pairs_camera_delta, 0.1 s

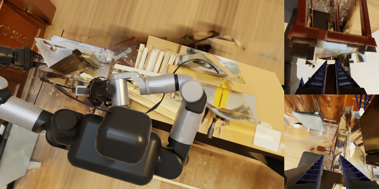R -256 -8 1066, -66 5 75, 1 -100 8, 43. L -493 -169 1145, 67 3 74, -2 -100 6, 23. Camera 1312, 0 -7 -100

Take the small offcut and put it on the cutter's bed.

R: position x=+0 y=+0 z=+0 rotation rx=+0.0 ry=+0.0 rz=-0.1 grip=+1 | L: position x=+0 y=-2 z=+5 rotation rx=+0.1 ry=+0.0 rz=+0.0 grip=-23
